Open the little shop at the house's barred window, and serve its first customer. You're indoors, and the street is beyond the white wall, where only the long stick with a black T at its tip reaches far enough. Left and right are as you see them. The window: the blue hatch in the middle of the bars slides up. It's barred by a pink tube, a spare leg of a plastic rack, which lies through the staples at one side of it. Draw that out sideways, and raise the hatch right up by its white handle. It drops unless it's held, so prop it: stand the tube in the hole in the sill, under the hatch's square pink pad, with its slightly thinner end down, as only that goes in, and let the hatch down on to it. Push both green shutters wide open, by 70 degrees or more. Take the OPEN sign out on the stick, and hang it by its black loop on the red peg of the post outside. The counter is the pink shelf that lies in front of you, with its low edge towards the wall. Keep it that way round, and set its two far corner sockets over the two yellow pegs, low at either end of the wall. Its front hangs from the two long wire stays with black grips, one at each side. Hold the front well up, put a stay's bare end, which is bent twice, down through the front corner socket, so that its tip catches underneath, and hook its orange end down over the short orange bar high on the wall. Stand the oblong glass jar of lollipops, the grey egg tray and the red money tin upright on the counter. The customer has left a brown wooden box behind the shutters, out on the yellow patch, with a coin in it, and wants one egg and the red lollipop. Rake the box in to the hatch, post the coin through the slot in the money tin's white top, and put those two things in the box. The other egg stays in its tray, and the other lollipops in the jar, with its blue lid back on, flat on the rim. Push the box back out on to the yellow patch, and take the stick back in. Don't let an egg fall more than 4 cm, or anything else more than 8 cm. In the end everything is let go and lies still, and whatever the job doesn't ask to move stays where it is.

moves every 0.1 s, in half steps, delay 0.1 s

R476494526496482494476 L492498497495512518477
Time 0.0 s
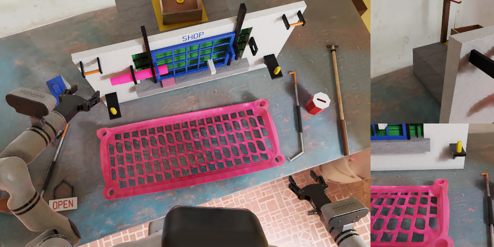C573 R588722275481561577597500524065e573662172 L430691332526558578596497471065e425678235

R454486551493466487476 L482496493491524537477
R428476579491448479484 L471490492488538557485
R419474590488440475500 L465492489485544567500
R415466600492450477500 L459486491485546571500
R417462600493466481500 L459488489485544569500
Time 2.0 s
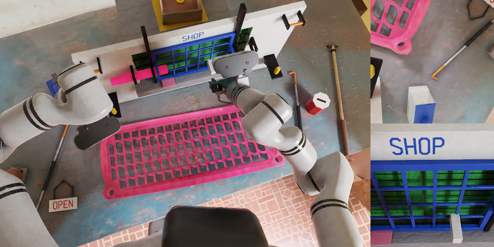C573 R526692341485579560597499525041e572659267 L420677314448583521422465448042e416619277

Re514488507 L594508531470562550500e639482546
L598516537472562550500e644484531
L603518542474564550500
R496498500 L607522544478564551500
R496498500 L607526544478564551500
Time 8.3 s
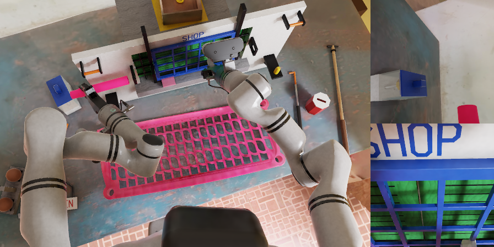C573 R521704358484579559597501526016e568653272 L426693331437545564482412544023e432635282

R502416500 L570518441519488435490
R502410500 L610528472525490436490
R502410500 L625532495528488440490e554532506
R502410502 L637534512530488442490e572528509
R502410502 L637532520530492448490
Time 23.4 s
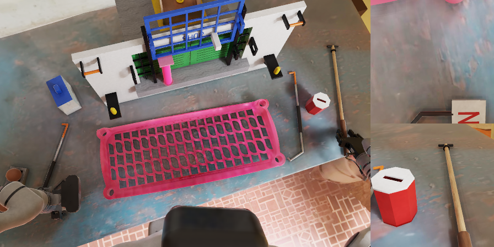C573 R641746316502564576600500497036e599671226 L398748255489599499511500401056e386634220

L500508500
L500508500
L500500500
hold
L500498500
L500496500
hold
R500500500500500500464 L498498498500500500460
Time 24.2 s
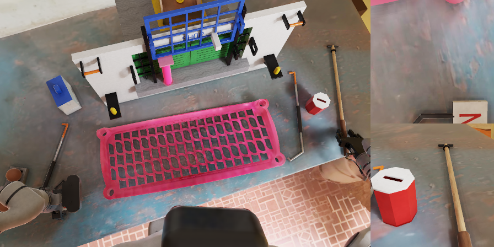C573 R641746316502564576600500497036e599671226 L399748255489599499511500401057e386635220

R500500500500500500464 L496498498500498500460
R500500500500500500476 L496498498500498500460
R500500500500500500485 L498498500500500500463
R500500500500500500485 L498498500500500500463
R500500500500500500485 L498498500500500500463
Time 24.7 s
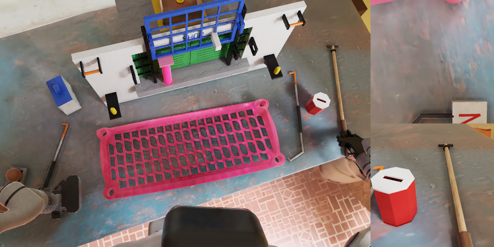C573 R641746316502564576600500497016e599671225 L398748255489599499511500401037e386634220

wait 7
R500476500 L500476500
R500452500 L500452500
R489434479496494500490 L516426505509508493490
R477426458492490501490 L534412506517518485490
R467422433490486503490 L561412512530532472490
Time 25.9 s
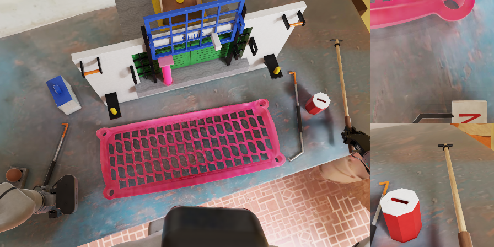C573 R639736316501564577600502497016e599672221 L401739256492600502508502400037e384627218

R458426417487482507490 L577416516539542463490
R453430408485480509490 L585418516541540459490
R452422412487480509490 L581418520539536461490e535482402
R450420414487480511490 L594408529545540455490e540558365
R450422414487480511490 L616396529552546444490e542602363
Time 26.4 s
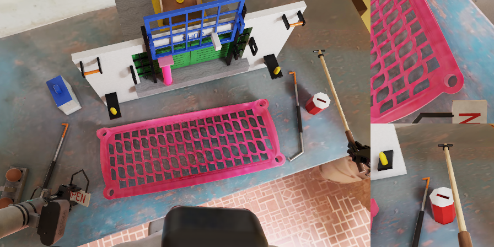C573 R627714296482571568598512513016e604665204 L421718261528592528474535410037e389606204

R444422418487480511490 L628384531555548438490e539620399
R440424417485482513490 L628380535555548438490e526626452
R427430427487480519490 L616398530546544445490
R417434434486480523490 L604412528544546453490
R403448453486482529490e515470487 L602410527544548453490
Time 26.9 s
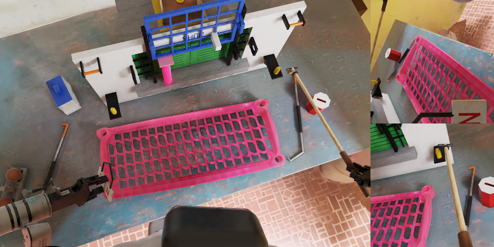C573 R612696278464574557593526526016e610656196 L446696267573557537468577444037e394628189

R394460470488484533490e508484495 L605410524544548453490
R388484494489490537490 L605410522544548453490
R387498516491494537490 L605410520543550455490e523604620
R387512534493496540490 L581428516533540464490e529580604
R389518544495498540490 L559448510524528474490
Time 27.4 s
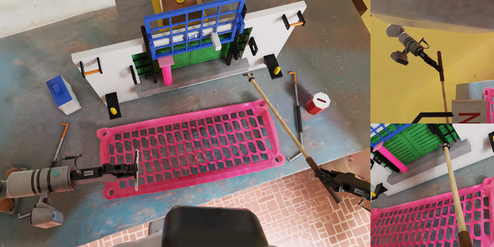C573 R583689274435562544576558531016e610657197 L472673274599509511491599492037e395653212

R390524548493500542490 L530474504511514487490
R394526548493500540490 L514490499504506494490
R419520538494500530490 L504500496
R440514526496500522490 L502500496
R471510514497500510490
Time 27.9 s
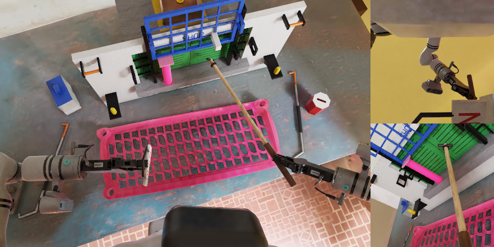C573 R559693285418541541554580528016e601669206 L478668275600500502500600501037e398659221

R490506503
hold
R500504498
R500504498
R500504498
R500504498
R500504498
R500504498
hold
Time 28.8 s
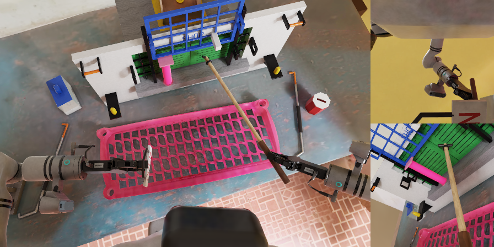C573 R557694286417539541551582527016e600670207 L478668275600500502500600501037e398659221

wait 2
R493502510498502504490
R486500523495504508490
R479498537495504512490
R475498542495504512490
R461498545495510510490
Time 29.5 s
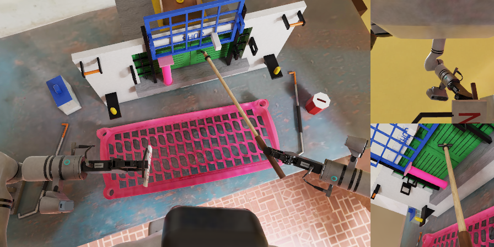C573 R554694290416535542547585523016e598672210 L478668275600500502500600501037e398659221

R447498546497516510490
R440498548497520510490
R440500548497522510490
R440498554499524510490
R438498558497528512490
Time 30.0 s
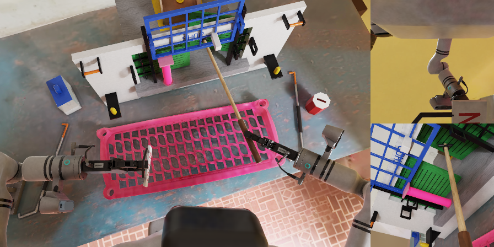C573 R541694302421531553543589513016e587678210 L478668275600500502500600501037e398659221

R443498564499532514490e445516482
R449498568499534514490e449510482
R475498570499534514490
R487496571501532512490
R498498554499524510490
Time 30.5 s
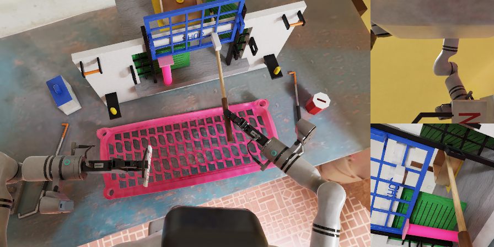C573 R529694318435524572535594500016e574681208 L478668275600500502500600501037e398659221

R504498534499514508490e510498501
R521500487500496498490e567486485
R536500444503480490490
R551500407503468486490
R556498390501462486490e599454465
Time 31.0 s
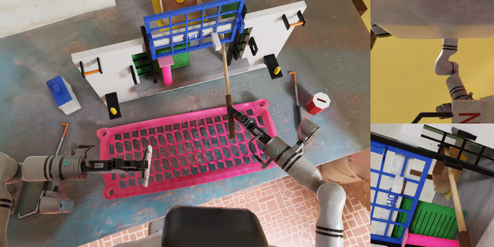C573 R533694316434523571536593502016e580679206 L478668275600500502500600501037e398659221

R563500384501462484490e598446471
R564498386501460482490
R566500398501460484490
R565500410505460486490
R492498441503478492490
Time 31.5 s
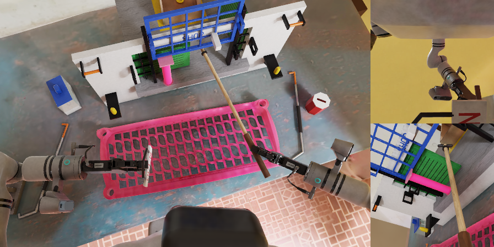C573 R548695289417533545545587520016e600668201 L478668275600500502500600501037e398659221

R420494470500494498490
R425498505
R471500538502500500490
R490498557504498496490
R490498561504494496490
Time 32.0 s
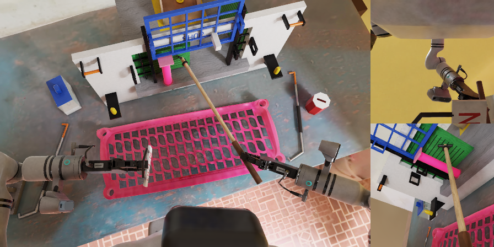C573 R538694287415535539546586523016e601668203 L478668275600500502500600501037e398659221

R493498570504492494490
R492498578505490492490
R488498581507490490490
R484498583507488490490
R478496583509486489490
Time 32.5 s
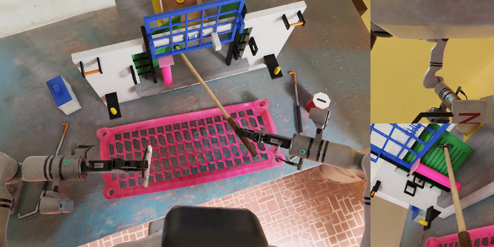C573 R536695303414538535549582529016e604668222 L478668275600500502500600501037e398659221

R472496584509484489490
R458496577511484489490
R449494572511484487490
R444494556509486491490
R443494542507488492490
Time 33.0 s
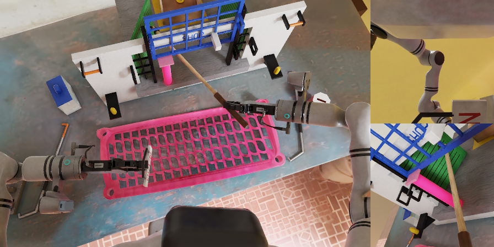C573 R528695324415545527553574543016e599661249 L478668275600500502500600501037e398659221

R454498525504492494490
R465496515504494496490
R481498509
R492498503
hold
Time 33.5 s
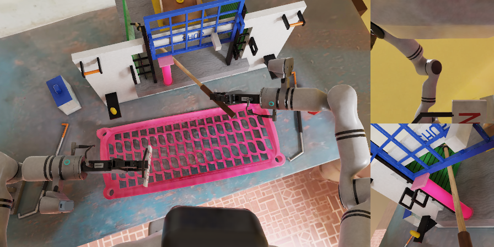C573 R519694329415547524553570548016e595658257 L478668275600500502500600501037e398659221

hold
R516500473498504504490
R532500444495508508490
R554502416491514511490
R561498400489518513490
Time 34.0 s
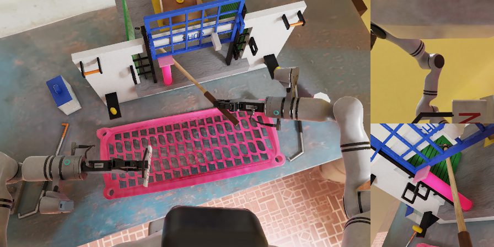C573 R523694322415545526552573544016e598662248 L478668275600500502500600501037e398659221

R568500393489520513490
R566500392489518513490
R568496395489516513490
R570492397491516513490
R576486399493514512490
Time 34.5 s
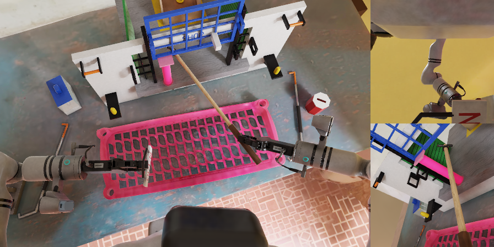C573 R539693295414539534549582531016e605666216 L478668275600500502500600501037e398659221

R576484399493510510490
R573476411508498503490
R568472421522486498490
R550468449535472490490
R534468470545462483490
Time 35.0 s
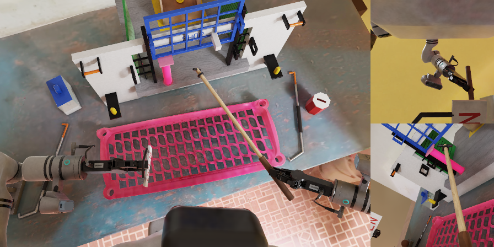C573 R557689273413534535547579540016e607661198 L478668275600500502500600501037e398659221

R525464484551458482490
R525466484549458482490
R527466484549458482490
R527466484551458482490
R527468484549458482490
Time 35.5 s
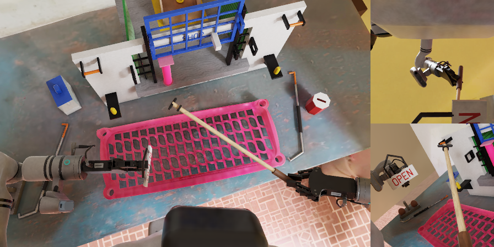C573 R563682268409537519536547581016e613656207 L478668275600500502500600501037e398659221

R527470484549458482490e534452533
R523478488539466485490e529452518
R517478491527478490490
R508486497512490495490
R502492500
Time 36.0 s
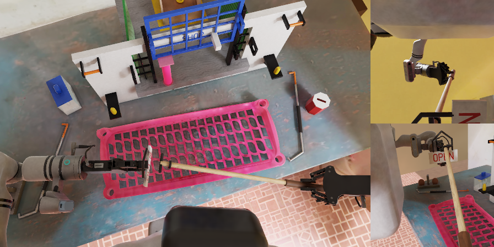C573 R569676264411546506510508599016e619648213 L478668275600500502500600501037e398659221

R498496502
R498496502
R498496500
R498496500
R498496500
R498496502
R498496502
R500496502
hold
R498496500
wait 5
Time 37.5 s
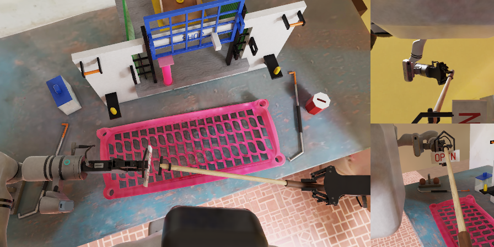C573 R569676264412546505510507599016e620647213 L478668275600500502500600501038e398659221

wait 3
R492500503
R482500505
R468496506
R460494505e503492490
R458490503e505488490
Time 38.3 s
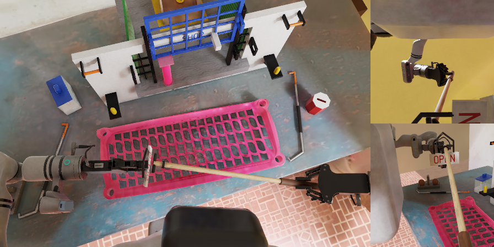C573 R565675265411546506510507599016e619648213 L478668275600500502500600501038e398659221

R464486503
R478480500
R492476499
R500480500
R502484500
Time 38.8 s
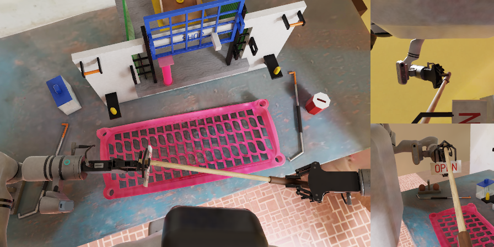C573 R558671265411546505510507599016e620646212 L478668275600500502500600501038e398659221

R500492500
hold
hold
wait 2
L500500500500500500519
L500500500500500500519
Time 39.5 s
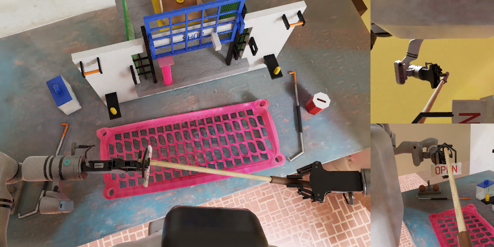C573 R559669265411546505510507599016e621645212 L478668275600500502500600501038e398659221

L500500500500500500517
hold
hold
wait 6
L474500500
L446500500
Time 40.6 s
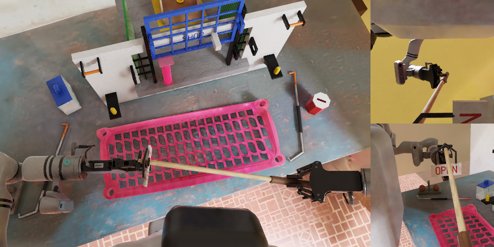C573 R558669265411546505510507599016e621645212 L477668274600500502500600501055e398659223

L444518492516514505500
L457538481529528510500
R505524510500512500490 L502558470543544515500
R509550521500526500490 L537570465553554518500
R514580531498542500490 L553576466557560516500
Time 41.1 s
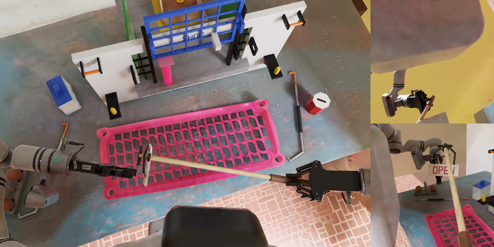C573 R558670266411546508512506599016e620646211 L468675271599508486496598521055e397657233

R515592537498550500490 L551576466559558516500
R517598537498552502490 L540574471557558516500
R515598535498552502490 L530572480557558516500
R513596539498552502490 L513566491557558514500
R511594541500550500490 L498560500557558512500
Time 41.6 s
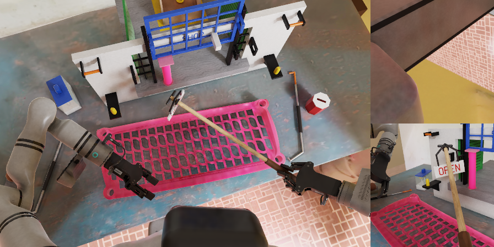C573 R562694277423545546554507584016e605659192 L479696263574542448510570571055e407657254

R492576558498546500490 L479554511557560514500
R473558570498540500490 L467550518557562512500
R456522581500526498490 L448544528555562510500
R448502580498518498490 L435542537553560510500
R444486584502510496490 L418536546553560512500
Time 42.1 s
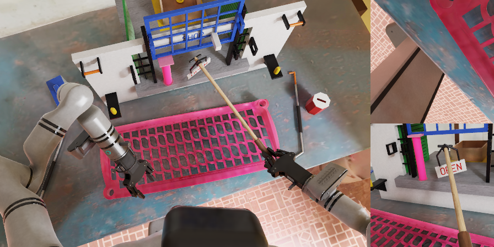C573 R557708293442547567579510561016e588670188 L471710266539575447550532581055e412651265

R446486584502508496490 L408532551553562510500
R448480586504506498490 L400528555553562510500
R446476586508504499490 L396526557551562510500
R446476586508504501490e497520574 L394526556551562510500
R448478586506504502490e500514576 L394526556551560510500
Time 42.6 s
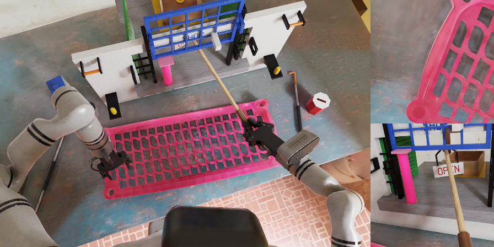C573 R543703314447545572583509555016e585677204 L448717279509597475588504547055e405644262

R454478583506504498490 L415520542539544509500
R450478581506504498490 L436514529528528506500
R449480572 L467508514514514503500
R453480567504502500490e499496570 L486502503
R455482565e507490567
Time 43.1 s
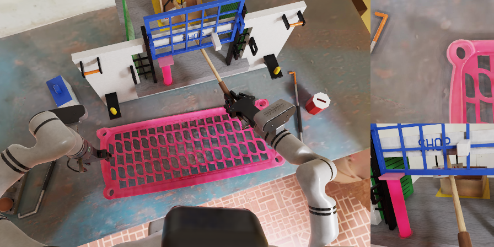C573 R530698334449542575584509553016e580680223 L433721287500600500598500519055e395641251

R461482565506500496490
R459480565506502498490
R455480565
R462484549e500482554
R473488536e513480541
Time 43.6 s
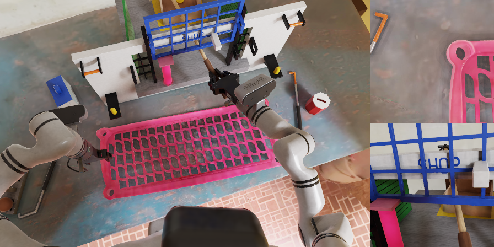C573 R519694349449540576585509552016e577678238 L433721287500600500598500519055e395641251

R497496520504502496490
R503498508
hold
hold
hold
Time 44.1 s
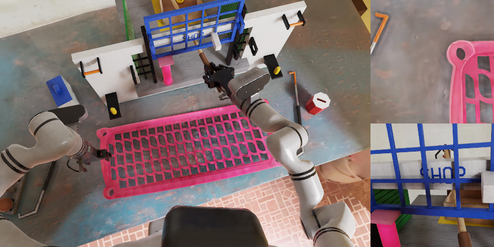C573 R517692352450539577585508552016e578676242 L433721287500600500598500519055e395641251

hold
hold
hold
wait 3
R497500510
R493498518
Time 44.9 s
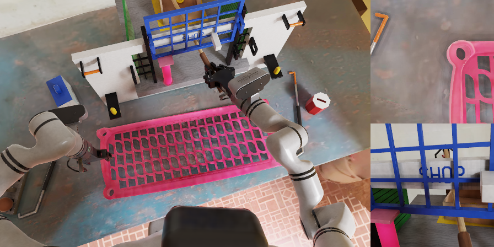C573 R517693353450539577586508551016e578676243 L433721287500600500598500519055e395641251

R490494531
R487494539e513472545
R487496541e517468547
R489496543
R493496540
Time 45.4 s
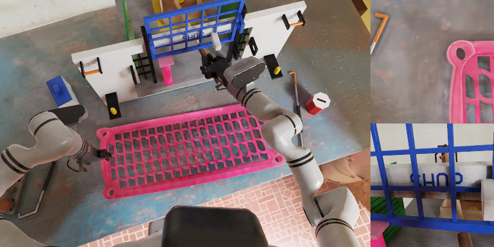C573 R515693361451539578586508551016e579672251 L433721287500600500598500519055e395641251

R497494538498498500490
R516500525496500498490
R529504510494502498490
R520522497492504495490
R507532492490504495490
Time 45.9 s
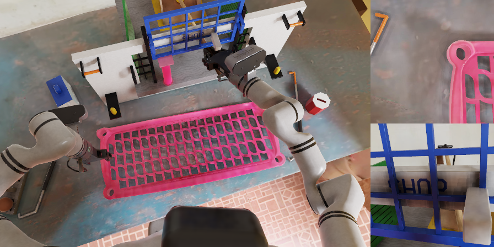C573 R517694367452543576586507550016e580667257 L433721287500600500598500519055e395641251

R483526489492502495490e490500505
R469516488494502498490e485500507
R461508487
R459504487498498498490
R465504489
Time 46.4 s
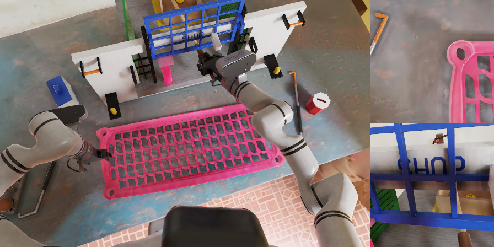C573 R513699364454548575587508548016e577668257 L433721287500600500598500519055e395641251

R472502494
R498506496
R518510495e528492500
R523508482e537498489
R520500469
